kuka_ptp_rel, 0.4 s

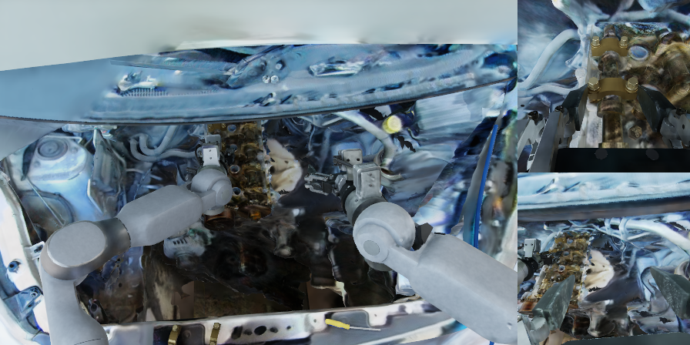R joints -80 -28 65 123 142 -22 43, 546 -219 1116, 81 12 -58, 14 -99 -1, 88. L joints 146 76 -91 -70 -129 0 -45, 780 50 857, 81 0 -59, 0 -100 0, 54. Camera 49 -42 1960, 50 -2 -87, -7 -100 -1

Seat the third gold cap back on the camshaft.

L: PTP_REL {A1 1.38, A2 -0.24, A3 -1.92, A4 0.32, A5 1.63, A6 0.61, A7 -0.96}
L: GRIP(47.4)
